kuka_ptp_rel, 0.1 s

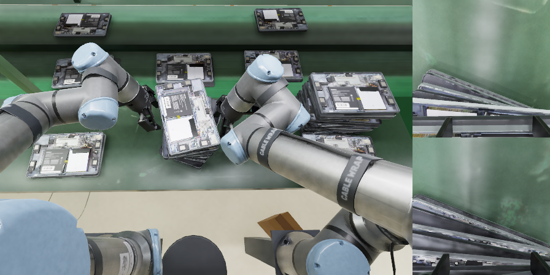R joints -52 -97 -126 -36 107 124, 419 -52 99, -3 34 -94, -100 -9 0, 88. L joints -80 -92 -124 -56 70 -85, 452 154 115, 2 -34 -94, 100 8 0, 88. Camera 78 -2 771, 41 -2 -91, -1 -100 1

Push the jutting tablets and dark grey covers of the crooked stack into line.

R: PTP_REL {A1 0.12, A2 0.17, A3 -0.11, A4 0.01, A5 -0.07, A6 0.33}
L: PTP_REL {A1 0.10, A2 -0.05, A3 0.12, A4 -0.11, A5 0.02, A6 0.32}
